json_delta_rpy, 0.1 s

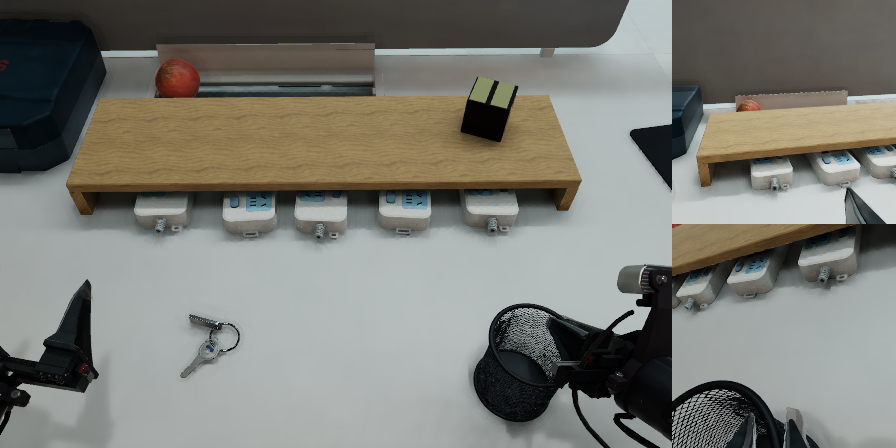R 246 -233 95, 81 38 -45, 20 -90 -40, 18. L 248 269 173, 98 -18 4, -18 -98 -2, 88. Camera -37 0 607, 64 0 -77, -1 -100 0

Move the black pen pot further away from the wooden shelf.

{"right": {"rotation": {"roll": 0.0, "pitch": 0.2, "yaw": 0.0}, "grip": 0.45}}
